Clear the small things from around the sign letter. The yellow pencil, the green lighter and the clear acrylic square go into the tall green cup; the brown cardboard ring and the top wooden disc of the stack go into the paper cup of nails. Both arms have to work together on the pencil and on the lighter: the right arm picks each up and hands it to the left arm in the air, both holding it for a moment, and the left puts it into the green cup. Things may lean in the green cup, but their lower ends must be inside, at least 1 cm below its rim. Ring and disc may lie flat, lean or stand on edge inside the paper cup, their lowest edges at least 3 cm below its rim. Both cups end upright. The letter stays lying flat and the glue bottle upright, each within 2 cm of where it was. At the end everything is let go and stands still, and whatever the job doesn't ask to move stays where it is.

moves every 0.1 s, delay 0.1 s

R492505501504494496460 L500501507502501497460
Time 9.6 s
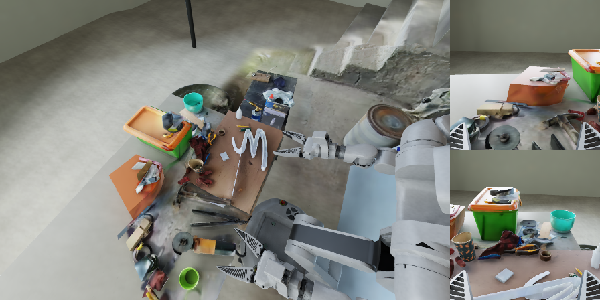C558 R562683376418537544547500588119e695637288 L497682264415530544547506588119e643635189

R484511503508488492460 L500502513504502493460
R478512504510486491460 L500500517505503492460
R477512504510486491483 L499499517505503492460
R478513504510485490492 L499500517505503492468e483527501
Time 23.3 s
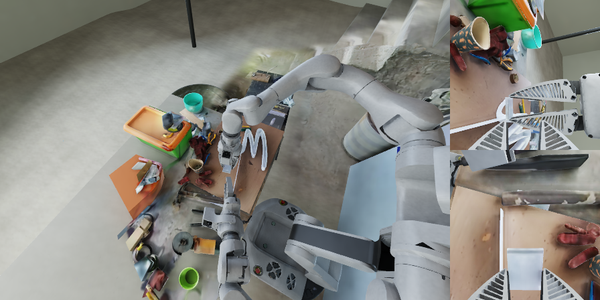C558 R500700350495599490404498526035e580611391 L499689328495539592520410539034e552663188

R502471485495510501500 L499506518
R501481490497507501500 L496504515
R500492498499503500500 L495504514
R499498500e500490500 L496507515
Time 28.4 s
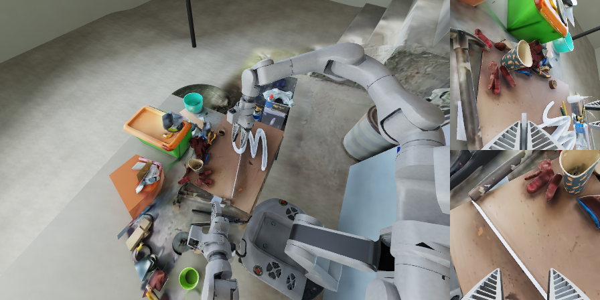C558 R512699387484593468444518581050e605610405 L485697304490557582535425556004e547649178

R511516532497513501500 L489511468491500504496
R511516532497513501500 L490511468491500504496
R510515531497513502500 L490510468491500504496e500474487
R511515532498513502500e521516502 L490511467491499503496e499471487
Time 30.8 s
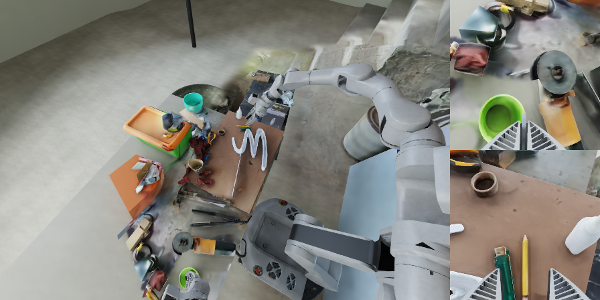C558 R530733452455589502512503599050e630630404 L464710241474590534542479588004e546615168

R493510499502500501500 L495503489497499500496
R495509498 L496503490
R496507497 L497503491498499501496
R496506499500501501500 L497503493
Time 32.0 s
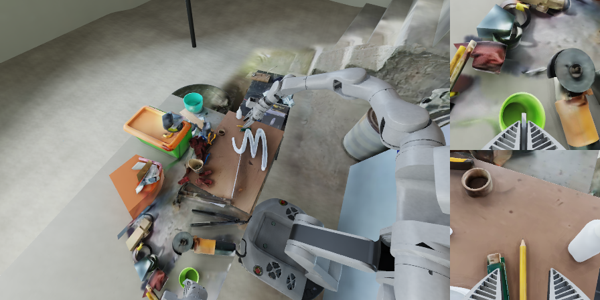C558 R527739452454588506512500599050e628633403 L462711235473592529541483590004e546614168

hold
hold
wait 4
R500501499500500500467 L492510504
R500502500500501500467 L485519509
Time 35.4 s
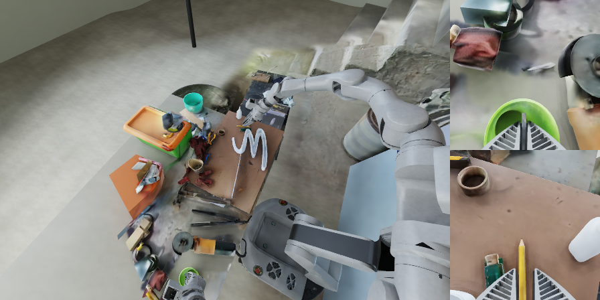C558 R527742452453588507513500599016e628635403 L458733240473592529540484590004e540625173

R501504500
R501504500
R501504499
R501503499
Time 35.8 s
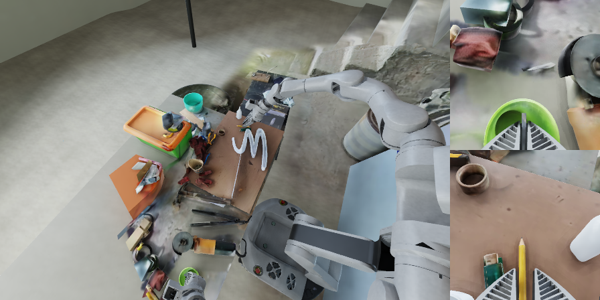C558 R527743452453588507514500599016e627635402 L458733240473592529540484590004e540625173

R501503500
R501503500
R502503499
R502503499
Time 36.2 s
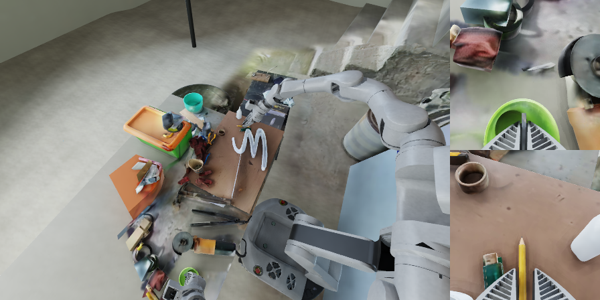C558 R527743452453588507514500599016e627636402 L458733240473592529540484590004e540625173

R501503500
R500500500
hold
R501499500
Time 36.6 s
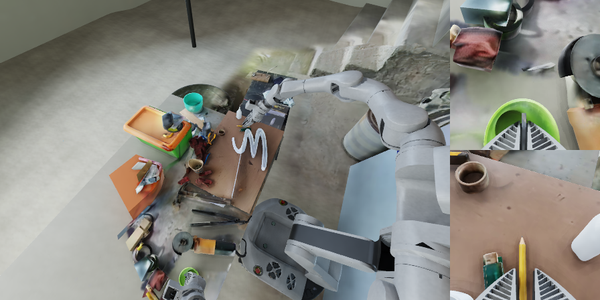C558 R527743452453588507513500599017e627636402 L458733240473592529540484590004e540625173

hold
hold
R502499501
R502499501
R502500502
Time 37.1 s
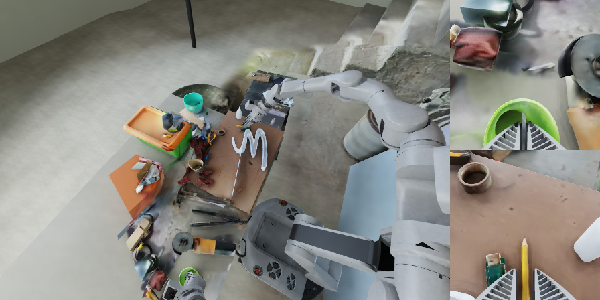C558 R526743451453588506513500599017e627636402 L458733240473592529540484590004e540625173

R502500501
hold
hold
hold
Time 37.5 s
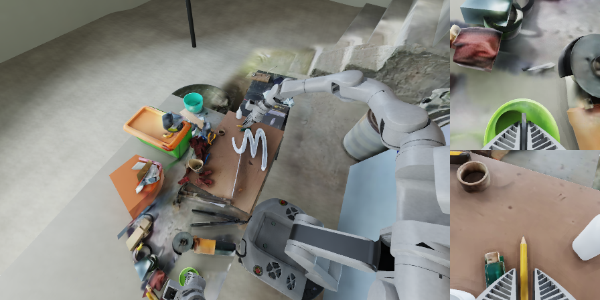C558 R527743452453588507513500599017e627635402 L458733240473592529540484590004e540625173

hold
R500500500500500500483 L500500500499501500514
R500500500500500500483 L500500500499501500506
R500500500500500500495 L499499499500500501505
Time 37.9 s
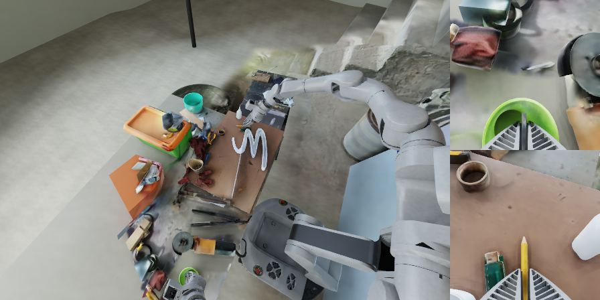C558 R527743452453588507513500599006e627635402 L458733241473592529541484590008e540625173

R500500500500500500495
R500500500500500500495 L503501501
hold
R500489500 L499484498
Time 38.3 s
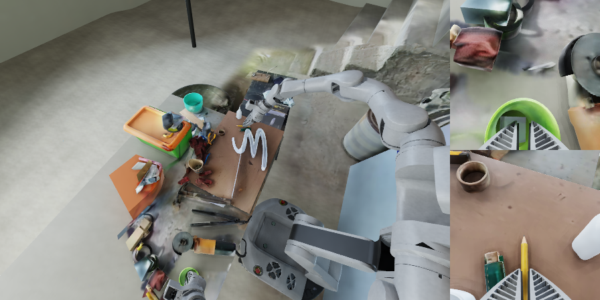C558 R527743452453588507513500599006e628635403 L459733240473592528541484590011e541624172

R500478500 L498469496
R499470502 L499464492
R498468503 L500465491
R497478503 L501480494
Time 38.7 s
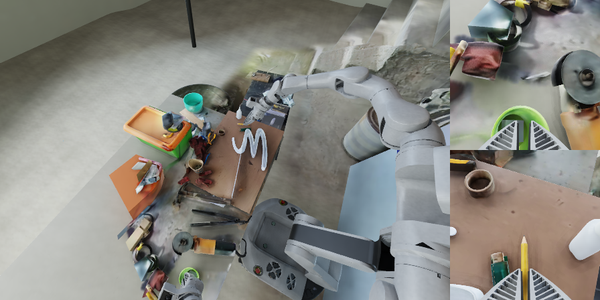C558 R528734451454589506513500599006e630632404 L457719239472591530541483590011e541620171

R497490503 L502496496
R498497502 L503501498
R498498501 L502500499
R497498501
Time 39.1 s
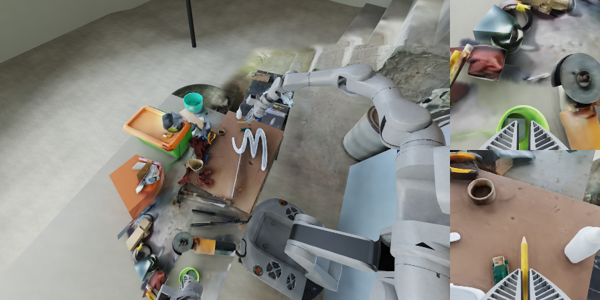C558 R528733451454588506513500599006e631630404 L457718238472592529541484590011e541618171

R497498501
R498498501
hold
hold
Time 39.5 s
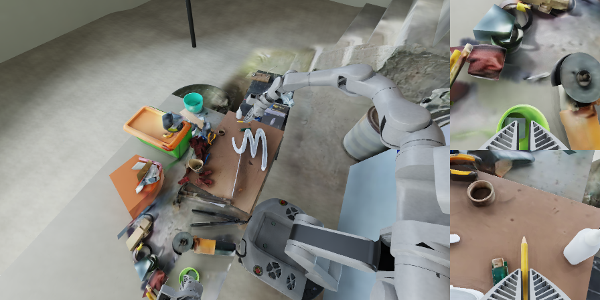C558 R527732452454588506514500599006e632630404 L457718238472592529541484590011e541617171

hold
R501486494501498503495 L504498507501503499524
R503473487502496506495 L508495514502507499524
R503473491502496506495 L506495513502506499514
R496481485502497506495 L507494515502506499500
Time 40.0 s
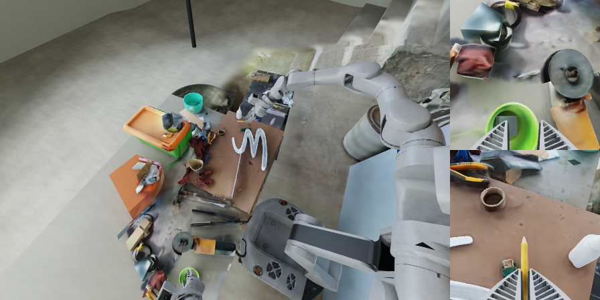C558 R528725448449586506510499600006e638627404 L460717242476591533546481587033e541617172

R488486476502496507495 L509493518503508499500
R484488468502496507495 L510491520504509499500
R486491468501496506495 L510491521505508498500
R486491466501496506495 L510492521505507498500
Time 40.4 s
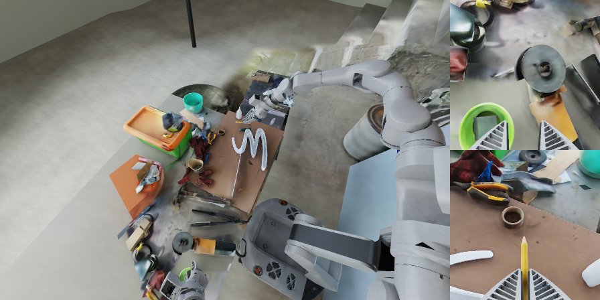C558 R524720439442581506505496600006e644625403 L464715249482590539554476581033e539616172

R487491467501496506495 L509491521505507498500
R487492466501496506495 L510491521506507498500e495493503
R488493466501496506495 L509490522506506498500e495492503
R488494465501496506495 L508492520505506498500
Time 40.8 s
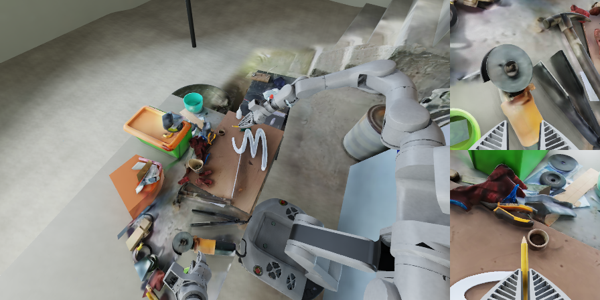C558 R517715425434575505499493600006e648624402 L470712259491587548561467572033e537615174

R486494466501496505495 L507490521506506499500
R488491482501497504495 L503491514504503500500
R495495493e502505499 L501498505
Re502505499
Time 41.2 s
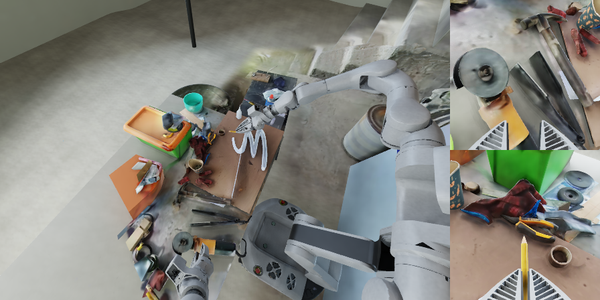C558 R512710418429571504496490599005e649624402 L472709264494585553564463567033e536615175

R511515494498500497495
R509511495
R504505497
hold
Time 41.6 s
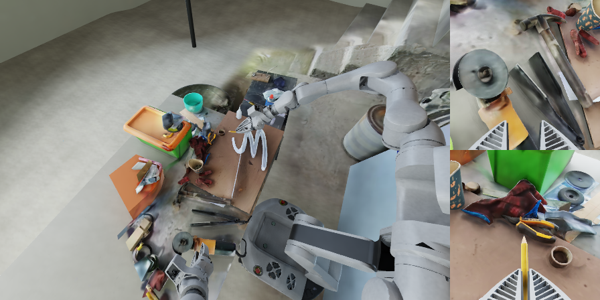C558 R514714417431573503495492600005e649625402 L472709264494585553564463567033e536615175

hold
hold
hold
hold
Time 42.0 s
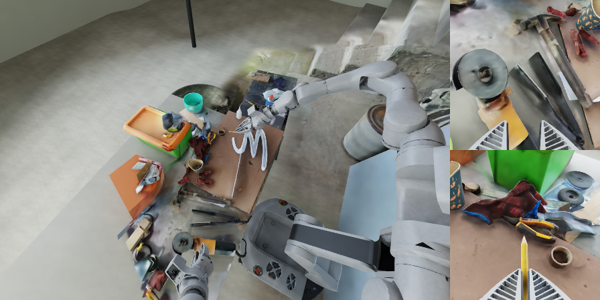C558 R514714417431573503495492600005e649625402 L472709264494585553564463567033e536615175

hold
R493496487503497502495 L505497508503502499500
R487493474506494505495 L510494517506505498500
R483491468507493508495 L513492522507506497500
R484492467506494508495 L512490523507505497500e494497504
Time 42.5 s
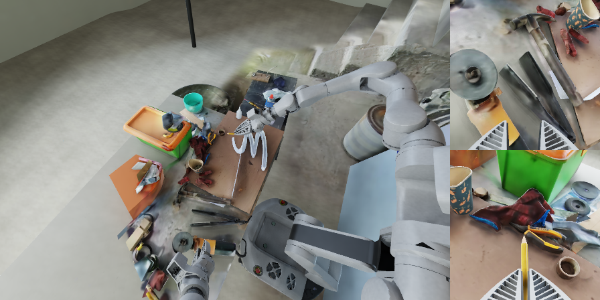C558 R510711408427568503490485598005e650626402 L476708269500581558566457561033e535616175

R485493467506494508495 L510489523507505498500e494496504
R483492466506494509495 L507488522507505499500
R484493464505494509495 L508488523507506499500
R485493463505494508495 L509488524508506498500
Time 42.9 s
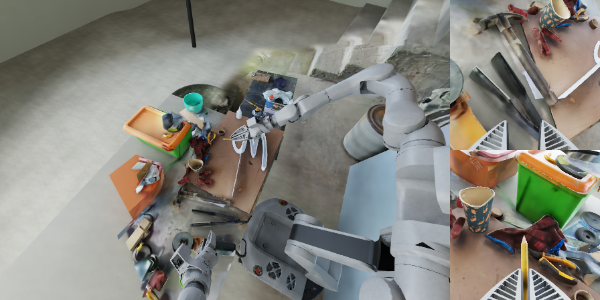C558 R505708396419559503485476596005e650628401 L481705277508576565568449552033e533617177

R488493463505495508495 L509488524508506498500
R490492462504495508495 L509488524508505499500
R494493460503495508495 L509488524508505499500
R495492460503495508495 L511490523507506499500e492502507
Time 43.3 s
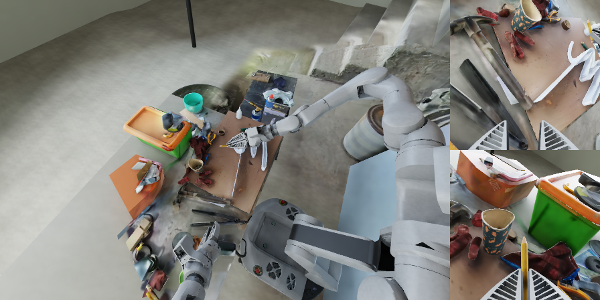C558 R502706384414551501482468593005e650631400 L485702285514569571570442542033e531619179

R499493460502496508495e503513495 L509489524507506499500e491502508
R501492460501496508495e504514495 L506487524508506500500
R509499458500496506495 L507487524508507500500
R509496460500496506495 L509488524507507500500
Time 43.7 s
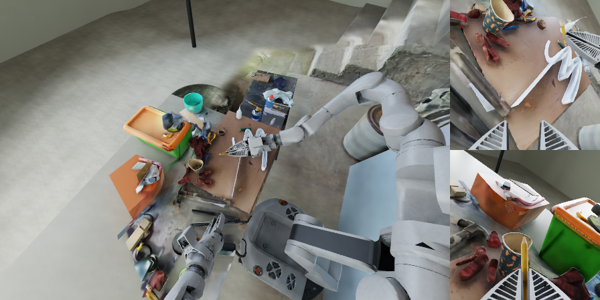C558 R502703370409542498481463591005e651635399 L490700294523562575572437530033e528621181

R510492462499497506495 L509487524507507500500
R512493462498497505495 L510488524508507500500
R513493462498497505495 L509488524508507501500
R514493463498497505495 L509488524507508501500
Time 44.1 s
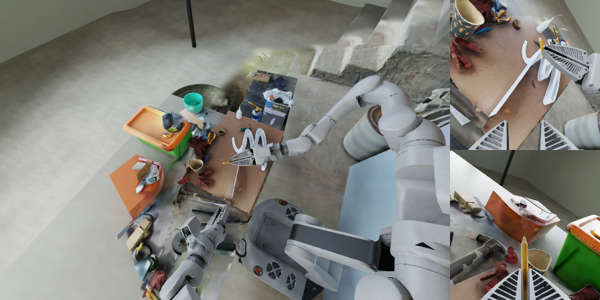C558 R507700354406534494480462590005e653637397 L496696303532554578574434515033e524625186

R515493463498496505495 L510488524507508501500
R514493463498496505495 L509487525507508502500
R514493464497496504495 L510490524506508502500e489501513
R515492463497495504495 L510490524506508503500e489500514
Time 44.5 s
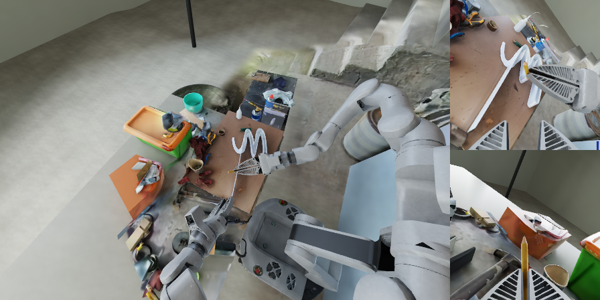C558 R512698343405529489478462590005e655639396 L500694311540549577575434503033e521628190

R514492465498494504495 L506492522505505503500
R512494469498495503495 L507497519504503502500
R509495476499496502495e506506495 L506501514502502501500
R505496486e505504496 L506503513
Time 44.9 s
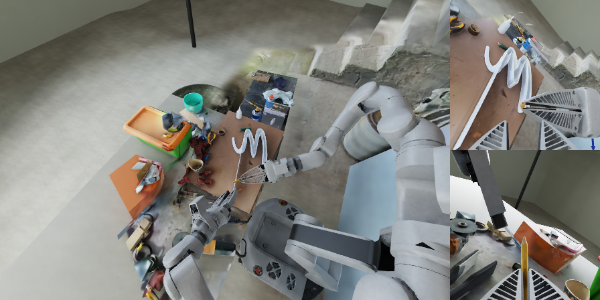C558 R517695331405524482474463589005e656640395 L504692319544546577576436494033e518629195

R505503493 L506504513
R502502497 L507505511
R501500498 L506503507
R501500498 L505502506
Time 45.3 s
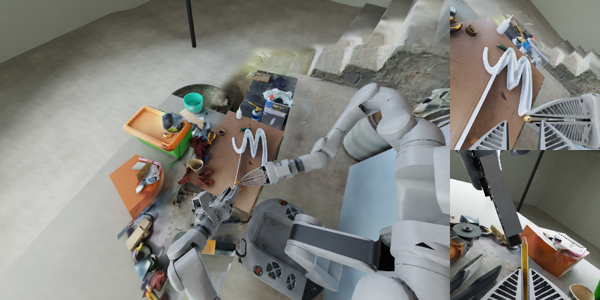C558 R518695329405524481473463589005e657641394 L505694323544546577577437494033e517631197

R501500498 L505503506
L505503506
L505502505e498498502
L505502505e498497502
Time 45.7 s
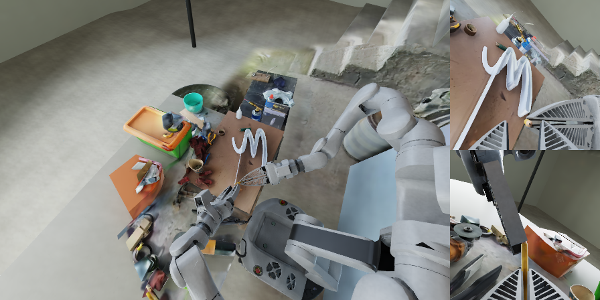C558 R518695329405524481473463589005e657641394 L507696325545546577577436494033e517633198

L500499505
L501500505
L502499504
L502498503
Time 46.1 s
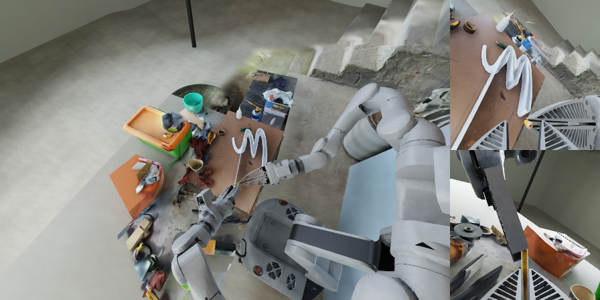C558 R518695329405524481473463589005e657641394 L508697326544546577577436494033e517632198

L501498502
L501498502
L501499502
L500499501
hold
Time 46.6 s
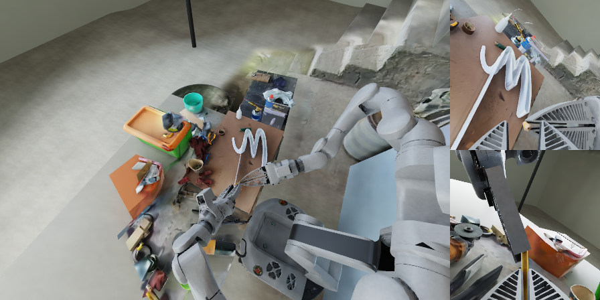C558 R518695329405524481473463589005e657641394 L508696327544546577577436494033e517632198

hold
L500497500500500503472
L500495501500500505472
L500497500500500504488
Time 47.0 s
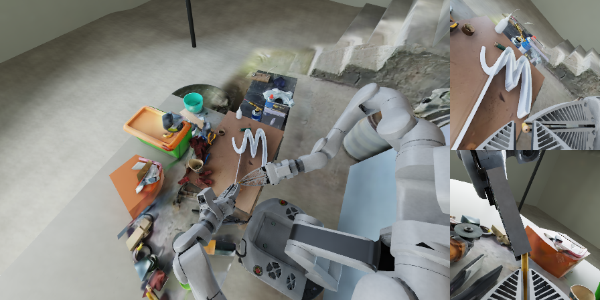C558 R518695329405524481473463589005e657641394 L508696327543547577578438493011e517632198

hold
hold
hold
L499499499500500500505
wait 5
R501500501500500500529
R501500501500500500529 L499499500
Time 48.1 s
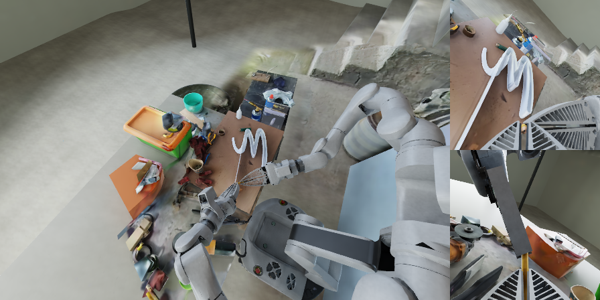C558 R518695329405524481473463589007e658641394 L508695327542548577580440493006e517632197

R509499506499500499523 L496496497
R516497510 L493493494
R507501521499502497500 L489491489
R495507529498503495500 L486490485499498501500
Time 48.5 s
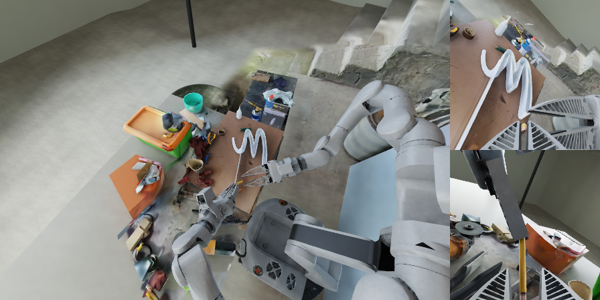C558 R522696333405526481472465589032e660637395 L506692325543547577579439493006e518629195

R487506534498503494500 L485495481496495502500
R485504536498503495500 L488501478494493502500
R484504536499503496500 L491507475492493502500
R484504536499503495500 L492509474492493501500
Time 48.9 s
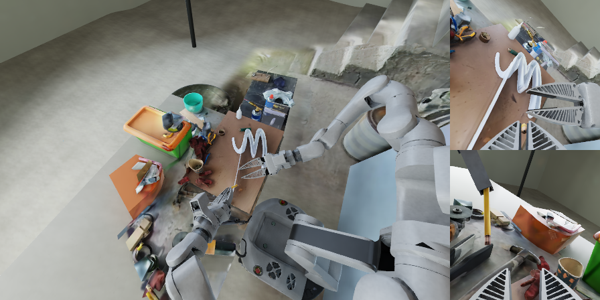C558 R518700344407534483473469591032e660633396 L500689318536552578581442502006e519625191

R484503536498503495500 L492508475492493501500
R485505538499503495500 L491509475492493502500
R485506538499503495500 L492509475493493502500e511482485
R485506537499503495500 L492509475493492502500e512481486
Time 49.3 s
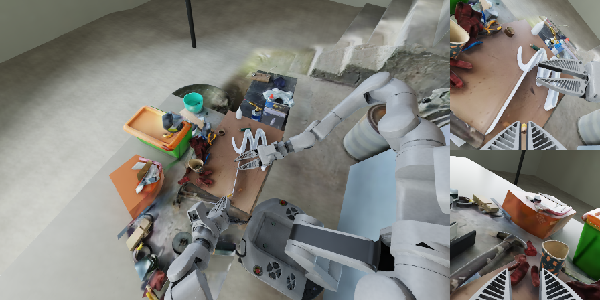C558 R512703359410542486474475593032e657632397 L496691308525561575582445517006e524619185

R486506537498503495500 L489507475493492502500
R486505536498503494500 L490508475492493502500
R490505537499503494500 L490508475492493502500
R495505537499503495500 L491508475493493502500
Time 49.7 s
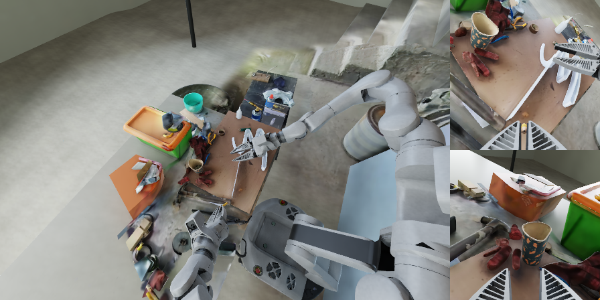C558 R508707371414549488475480595032e655631399 L491692300516567572581449529006e528613180

R503506537498504494500 L491509474493492502500
R508506537498504494500 L491509474492492502500e512493492
R512505536499503494500 L490509474492493502500e511498493
R523516532498503492500e516511491 L499516473492493499500
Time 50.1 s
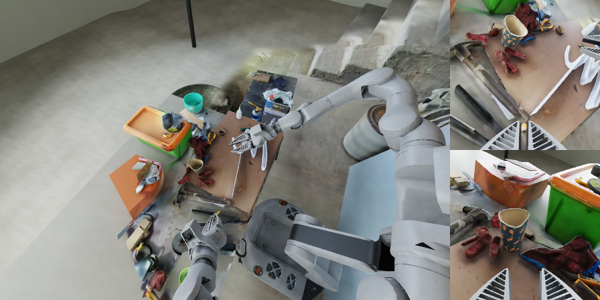C558 R506706385416553490478482596032e654630399 L485692291505574567580457542006e533606177

R537531528496503489500e518508491 L496513473492492500500
R542537531495504487500e516505492 L494513473492492501500e509506494
R542537531494504487500 L497517472492493499500e508516493
R537535527495504489500 L498515474493493499500
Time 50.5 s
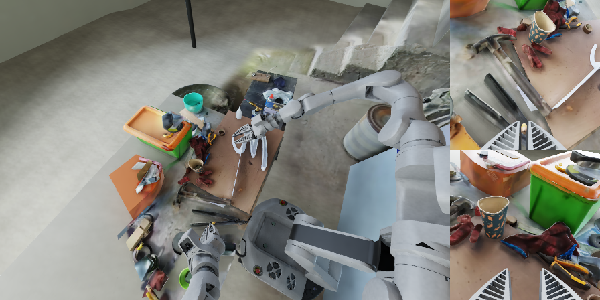C558 R513709398421560492480486597032e658632397 L481694281496580560576464554006e536605175

R526521529497504492500 L493508477494492501500
R520512531498503493500 L495511475493492500500
R520511531497503493500 L496512474493493500500
R517507533498503494500 L493510475493493501500
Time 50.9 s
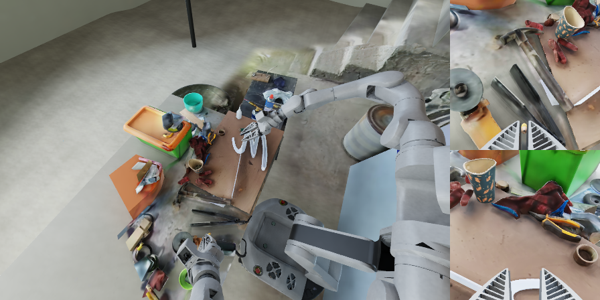C558 R523718410428569492483493598032e659633397 L477696272488585552570470565006e539608173

R514504534498504495500e497514496 L494509476493493501500
R514505533498503495500e495520495 L493508475493492501500
R523517528497503493500 L491508476493492501500
R520513529497504493500 L492509476493492501500
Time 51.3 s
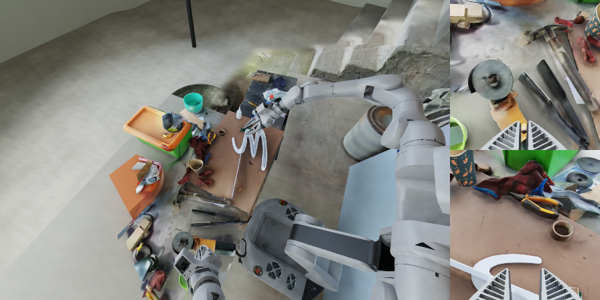C558 R531722424435576492487498599032e657637396 L473698261480589541562480575006e541608171

R514505533498503494500e487517498 L490507476493492502500e503505498
R513504534499503495500e484520497 L491507476494493501500e502504498
R512505531498504495500 L491505478494493501500
R513507530498504495500 L490505477494492502500
